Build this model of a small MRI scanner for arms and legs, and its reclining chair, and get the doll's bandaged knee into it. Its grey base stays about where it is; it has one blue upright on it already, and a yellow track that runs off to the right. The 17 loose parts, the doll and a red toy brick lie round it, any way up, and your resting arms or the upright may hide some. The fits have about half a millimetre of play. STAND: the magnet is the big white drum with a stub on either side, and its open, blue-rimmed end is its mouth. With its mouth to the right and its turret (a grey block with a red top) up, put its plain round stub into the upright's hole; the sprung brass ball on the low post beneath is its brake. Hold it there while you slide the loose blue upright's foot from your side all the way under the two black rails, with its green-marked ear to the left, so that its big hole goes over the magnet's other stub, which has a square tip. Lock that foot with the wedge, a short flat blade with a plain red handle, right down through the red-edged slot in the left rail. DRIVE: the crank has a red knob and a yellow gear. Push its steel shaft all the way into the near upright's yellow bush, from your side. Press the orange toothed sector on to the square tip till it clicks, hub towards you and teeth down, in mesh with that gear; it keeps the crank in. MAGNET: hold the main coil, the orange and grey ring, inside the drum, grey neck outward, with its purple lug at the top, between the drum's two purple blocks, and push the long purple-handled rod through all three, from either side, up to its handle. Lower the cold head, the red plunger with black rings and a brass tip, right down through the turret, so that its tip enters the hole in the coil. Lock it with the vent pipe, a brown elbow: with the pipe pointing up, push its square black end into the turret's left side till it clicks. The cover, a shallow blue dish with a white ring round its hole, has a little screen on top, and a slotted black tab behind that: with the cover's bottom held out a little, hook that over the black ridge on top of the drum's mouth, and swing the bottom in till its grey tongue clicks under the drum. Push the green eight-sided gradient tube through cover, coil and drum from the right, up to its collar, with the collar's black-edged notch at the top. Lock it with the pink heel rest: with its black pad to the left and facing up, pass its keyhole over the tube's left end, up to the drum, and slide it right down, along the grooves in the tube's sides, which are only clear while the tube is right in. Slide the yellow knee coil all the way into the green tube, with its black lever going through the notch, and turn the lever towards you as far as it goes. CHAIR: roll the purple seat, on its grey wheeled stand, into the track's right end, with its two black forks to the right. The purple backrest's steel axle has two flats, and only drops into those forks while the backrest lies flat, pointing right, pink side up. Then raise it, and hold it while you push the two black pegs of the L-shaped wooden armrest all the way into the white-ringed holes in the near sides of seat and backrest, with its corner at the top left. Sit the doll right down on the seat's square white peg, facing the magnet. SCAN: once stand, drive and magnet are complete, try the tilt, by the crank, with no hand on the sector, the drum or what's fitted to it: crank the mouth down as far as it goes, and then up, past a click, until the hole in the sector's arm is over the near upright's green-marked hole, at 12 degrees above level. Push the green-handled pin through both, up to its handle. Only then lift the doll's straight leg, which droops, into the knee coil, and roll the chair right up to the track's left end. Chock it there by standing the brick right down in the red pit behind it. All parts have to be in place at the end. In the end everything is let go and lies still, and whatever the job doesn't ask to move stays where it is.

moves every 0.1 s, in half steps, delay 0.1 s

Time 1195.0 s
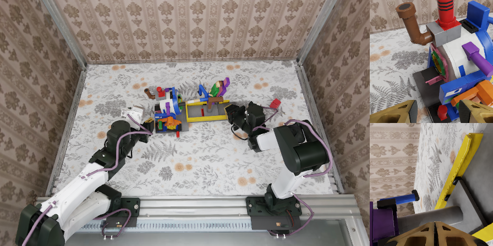C561 R536719389451535580520594471000 L457693364534535587593497465036

R496502509
R500498509
R499500506
R499502506
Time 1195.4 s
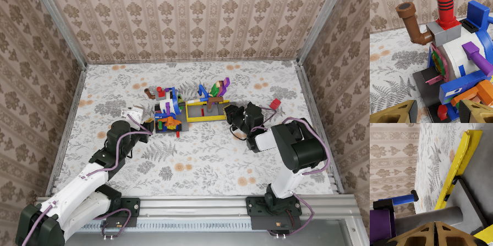C561 R536719390451534581519594472000 L457693364534536587593497465036

R499502506
R498500504
hold
hold
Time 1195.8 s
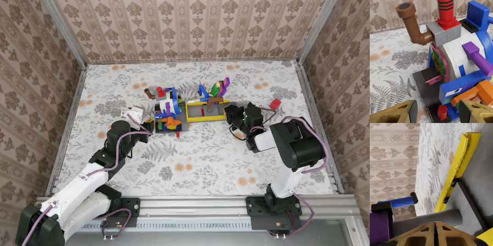C561 R536720390452533581518594472000 L457693364534536587593497465036

hold
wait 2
R491504514
R483510527500496500500
R478514538
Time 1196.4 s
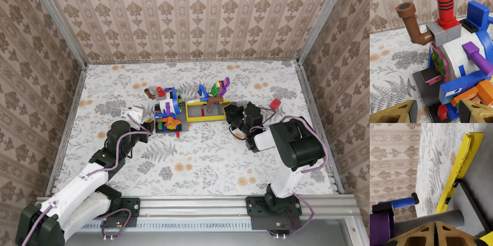C561 R535720391452533581518594472000 L457693364534536587593497465036

R477514540499496502500
R477512535
R476512533
R477508520499496502500
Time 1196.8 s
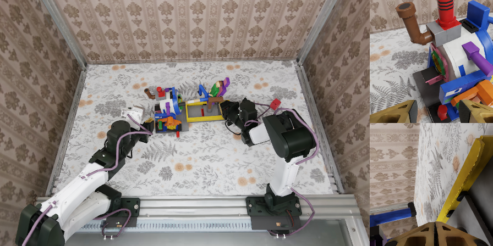C561 R531723399451533581518594472000 L457693364534536587593497465036

R480506510
R481502502
R480502500
R480504500
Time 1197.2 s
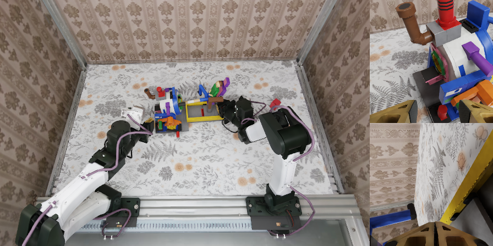C561 R528723400450532580518595473000 L457693364534536587593497465036

R480504500
R480504500
R476504500
R474504499
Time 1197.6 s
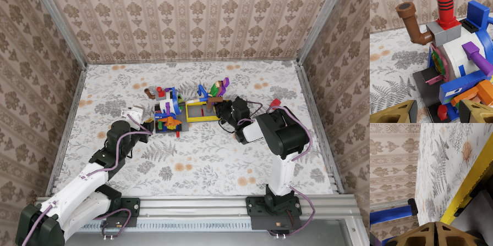C561 R524722400449532580518595473000 L457693364534536587593497465036

R471506500
R472508498
R474508499
R474508499
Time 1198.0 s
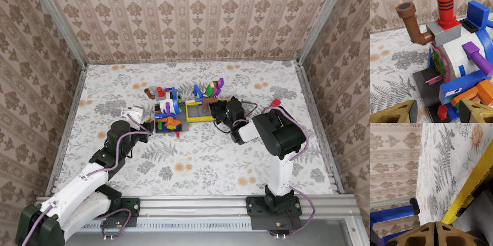C561 R519722399449531580518595474000 L457693364534536587593497465036

R474508499
R474508499
R474508499
R476508500
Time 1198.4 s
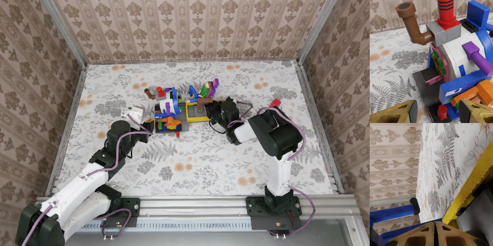C561 R514722399449531580517595474000 L457693364534536587593497465036

R476508500
R487508500
R488508501
R490508502
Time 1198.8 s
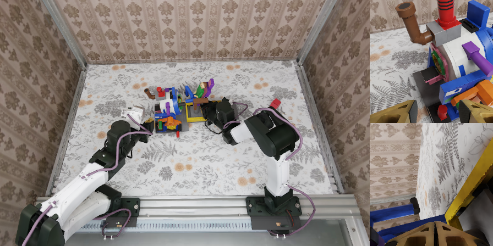C561 R510722398449531580517595474000 L457693364534536587593497465036

R487508500
R485508499
R487508500
R487508500
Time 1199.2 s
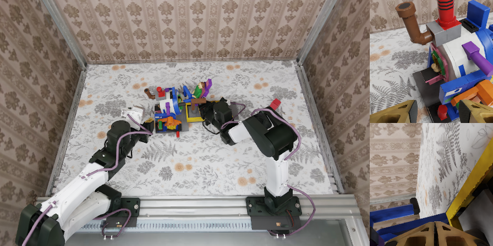C561 R507722398449531580517595474000 L457693364534536587593497465036

R491508500
R497508501
R499510502
R497508501
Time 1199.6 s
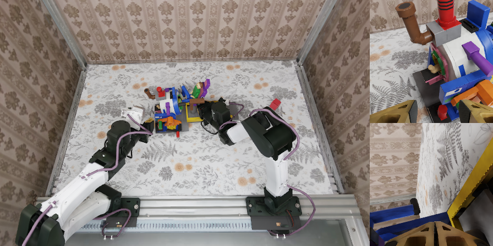C561 R506722398450531581517595474000 L457693364534536587593497465036

R497508501
R498508499
R498508499
R498508499
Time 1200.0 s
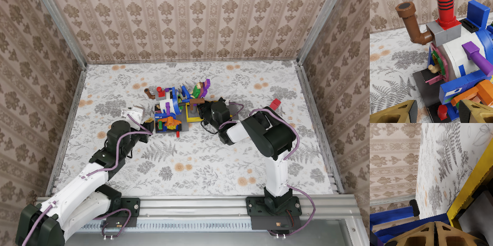C561 R506722399450532581517595473000 L457693364534536587593497465036

R497506496
R497506496
R497506496
R497506496
R498506495
R494506495
R489506495
R489504495
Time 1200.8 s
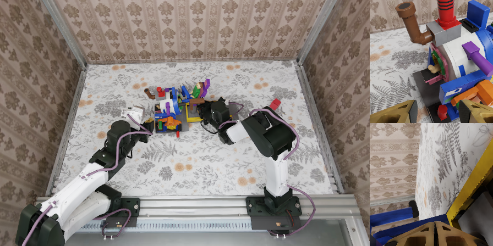C561 R506722399451532581518595473000 L457693364534536587593497465036

R491504496
R493504497
R491502496
R491502496
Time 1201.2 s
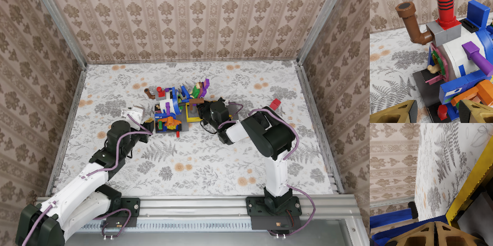C561 R506723399452533581518594472000 L457693364534536587593497465036

R491502496
R491502496
R491502496
R493500497
R494500495
R494500495
R494502495
R494500495
R489500495
R485500495
R485500495
R486500496
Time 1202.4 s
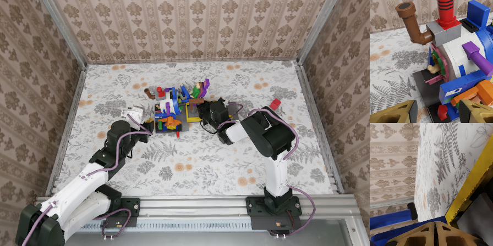C561 R506723399452533581518594472000 L457693364534536587593497465036

R485500495
R485500495
R485500495
R486500493
R486500493499494502500
R486500493499494502500
R486500493499494502500
R486500493499494502500
R486500493
R486500493
R486500493
R497498496
R507498499501496503500
R514496498
R524496496
R537490487
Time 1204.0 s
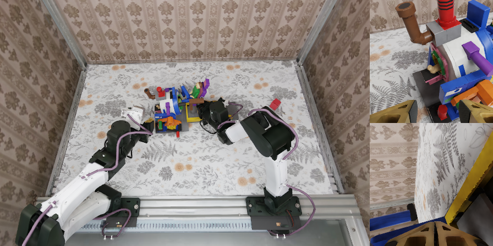C561 R506723399452533581517594472000 L457693364534536587593497465036

R552486478
R566478474
R571458485508504502500
R575448496513510502500
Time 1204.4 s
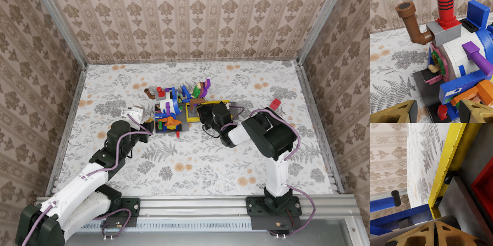C561 R507726393447537576519593468000 L457693364534536587593497465036

R570454507513512502500
R565460507511514501500
R563462508511514501500
R565462507511514501500
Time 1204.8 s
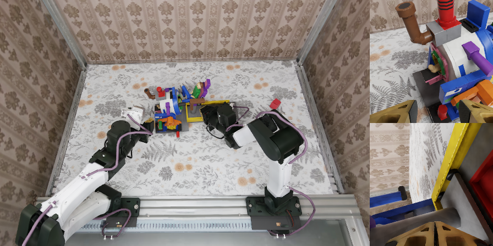C561 R510724391445537575519593469000 L457693364534536587593497465036

R567462508511516501500
R569464508512516499500
R568464506512516499500
R565464509512516499500
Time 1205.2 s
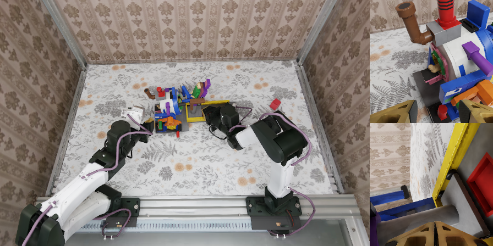C561 R513723390445536575519593469000 L457693364534536587593497465036

R559466510511516501500
R553468514511514501500
R551472513509514500500
R551472513509516500500
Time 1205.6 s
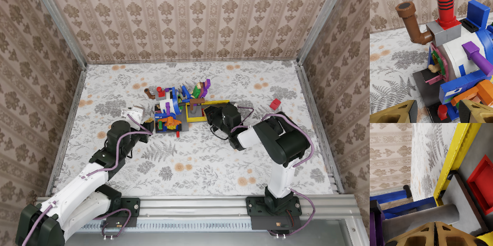C561 R514722389445536575519593469000 L457693364534536587593497465036

R553472514509516500500
R544474514509514500500
R526482510507510499500
R513492506505506498500
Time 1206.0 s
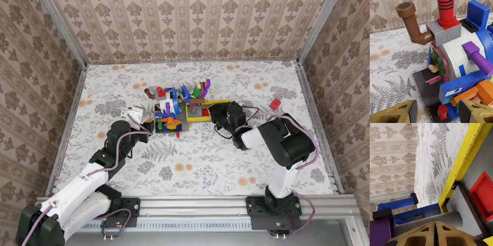C561 R519719391448534578518594471000 L457693364534536587593497465036

R507496503504504500500
R505494504
R503494504
R503498504
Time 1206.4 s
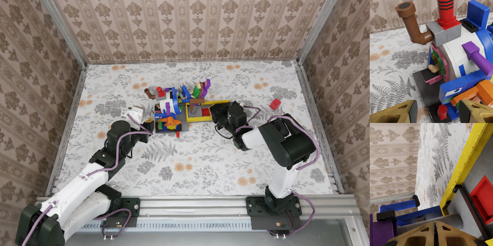C561 R520719391449533579518594472000 L457693364534536587593497465036

hold
hold
hold
R500504500
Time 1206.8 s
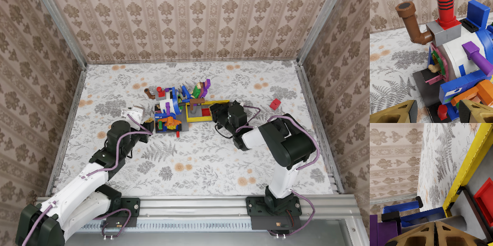C561 R520718391449532580517595473000 L457693364534536587593497465036

R500504500
R501506498
R500506500
R498504499
R498504499
R511500501497502492514
R522496500495506487508
R539492501491510476510
R553484501490512469506
R567486503488514459518
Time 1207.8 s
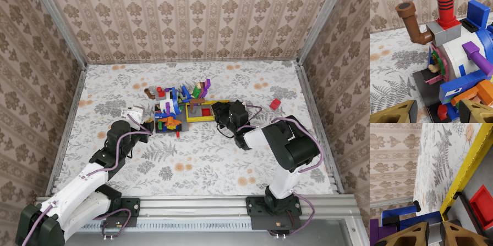C561 R524717391454536581522593472013 L457693364534536587593497465036

R575492505486516451513
R581496507483518448520
R582498504482518445515
R586504501480518444521
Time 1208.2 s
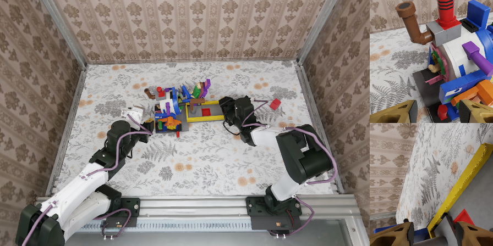C561 R535714392469547583537586466038 L457693364534536587593497465036

R589506500479518441515
R591506499481518442508
R591504499481518442500
R592500497483518443500
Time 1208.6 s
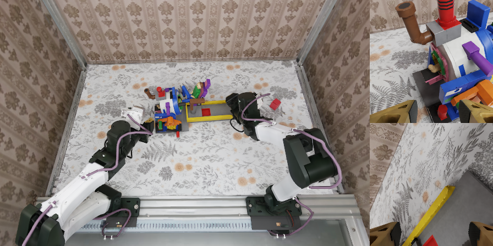C561 R550716393493559580556569454057 L457693364534536587593497465036

R591496499483518443500
R591494499485520444500
R593498500485520444500
R593504500483520443500
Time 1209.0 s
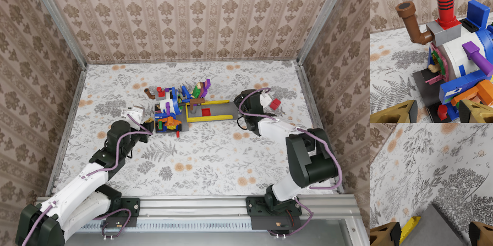C561 R563716394516562577567550445057 L457693364534536587593497465036

R595512501481520442500
R593520500479520441500
R589522500478520443500
R566514500483516457500
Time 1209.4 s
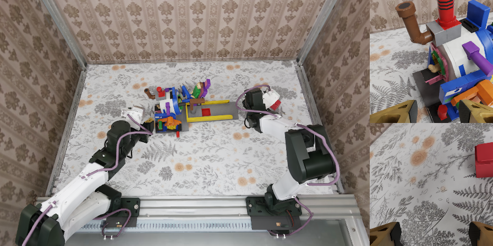C561 R575718394536561571571531437057 L457693364534536587593497465036

R556508504489514462500
R549502508492512465500
R547504509495512469500
R543504507493512472500
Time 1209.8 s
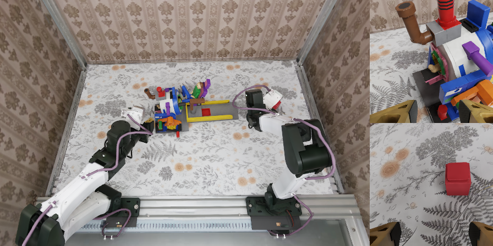C561 R583721393550557565572514432057 L457693364534536587593497465036

R528500507496508480500
R523500507497508483500
R522502506496508485500
R524508505496508485500
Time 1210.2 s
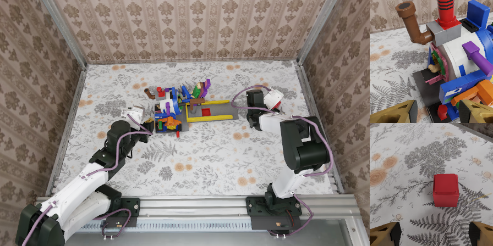C561 R587721394556553563571507430057 L457693364534536587593497465036

R524508505494508484500
R524508505496508485500
R522508504496508485500
R517506501496506489500
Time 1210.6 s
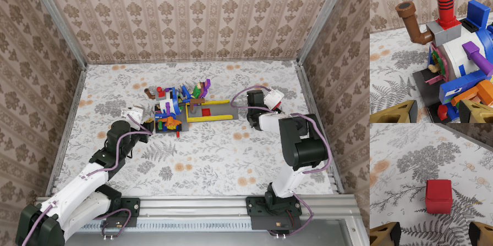C561 R590722394561551561570503429057 L457693364534536587593497465036

R513504502495504491500
R509504500496504494500
R507506499496504494500
R507508499495504496500
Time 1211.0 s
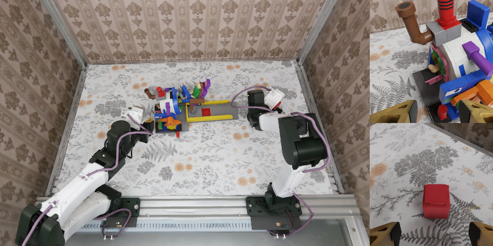C561 R591722395562549561570501428057 L457693364534536587593497465036

R506508496495504496500
R505508498495504496500
R503504499
hold
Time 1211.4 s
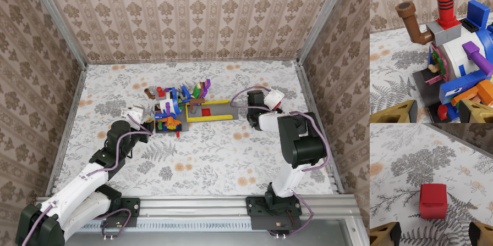C561 R591723394564549560569499427057 L457693364534536587593497465036

hold
R499496502
hold
hold
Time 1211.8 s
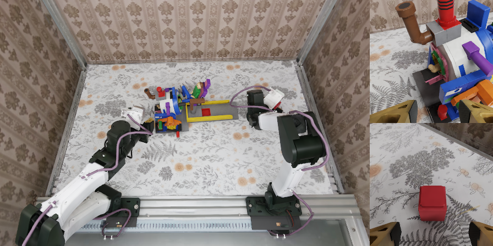C561 R592723394565548559568499427057 L457693364534536587593497465036

hold
hold
hold
hold
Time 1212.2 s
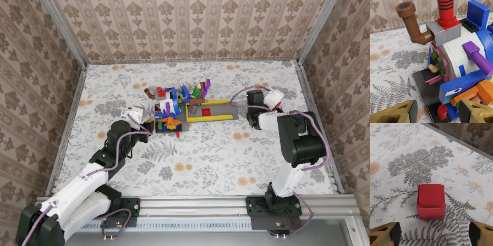C561 R592723394565549559568498427057 L457693364534536587593497465036

hold
R507508512
R518516522
R528524529
R528524533
R517514530505494504500
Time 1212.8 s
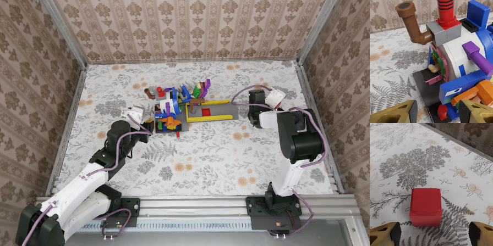C561 R596726395567549556566495425057 L457693364534536587593497465036

R509508533506492505500
R505506531506492505500
R505510531506492505500
R505512527505492504500
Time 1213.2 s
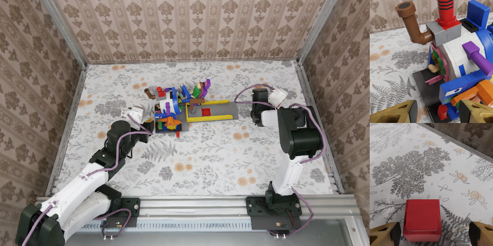C561 R599728399567549556566495425057 L457693364534536587593497465036

R505510527505494504500
R505508527506494505500
R505508527506494505500
R503508521506494505500
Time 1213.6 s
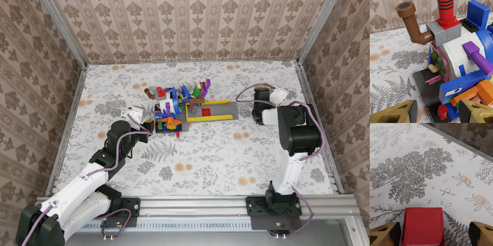C561 R601729400567550556566495425057 L457693364534536587593497465036

R500506520505494504500
R496502518505492503500
R495500515505492503500
R494502513505494504500
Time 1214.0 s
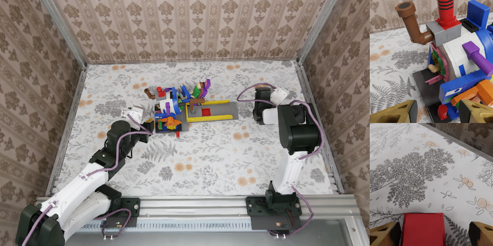C561 R601730401566549556566496425057 L457693364534536587593497465036

R495504511505494504500
R496504509505496504500
R497504505
R498502504
